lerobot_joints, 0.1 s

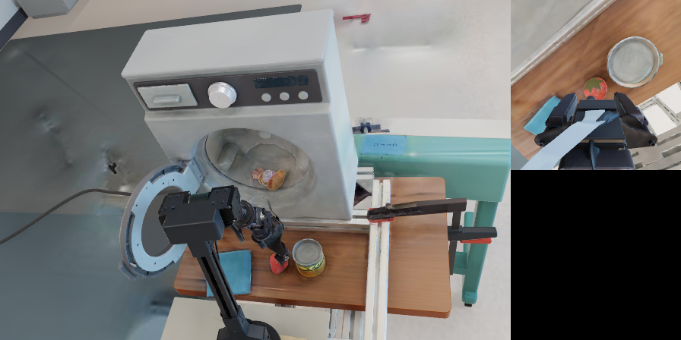R joints 10 14 47 2 21 42, 243 42 79, 11 1 -99, -56 -83 -7, 49. Camera -196 -256 923, 58 34 -74, 23 -94 -26
{"j1.pos": 10.4, "j2.pos": 14.1, "j3.pos": 47.4, "j4.pos": 1.7, "j5.pos": 20.8, "j6.pos": 42.5, "grip.pos": 100}

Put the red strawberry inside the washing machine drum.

{"j1.pos": 12.1, "j2.pos": 15.9, "j3.pos": 47.5, "j4.pos": 0.3, "j5.pos": 19.5, "j6.pos": 47.1, "grip.pos": 100}
